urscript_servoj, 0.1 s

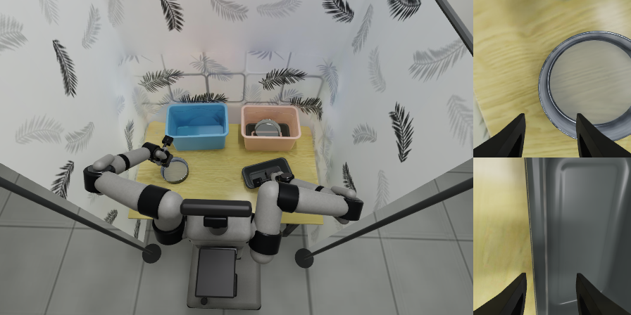R joints -33 80 -72 -128 -27 25 -35, 325 -233 71, 26 9 -96, 92 29 27, 38. L joints -69 63 -92 -96 88 34 19, 395 315 136, 32 9 -94, -29 -94 -19, 40. Camera -185 -43 1275, 47 -1 -88, 2 -100 2
servoj([-0.5795, 1.3905, -1.2484, -2.2275, -0.4779, 0.4404, -0.6117]) # right
rq_move(146) # right
servoj([-1.2083, 1.0990, -1.6056, -1.6774, 1.5288, 0.5912, 0.3342]) # left
rq_move(143) # left

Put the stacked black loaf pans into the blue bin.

servoj([-0.6365, 1.4989, -1.2643, -2.3151, -0.4378, 0.4174, -0.6222]) # right
rq_move(141) # right
rq_move(141) # left
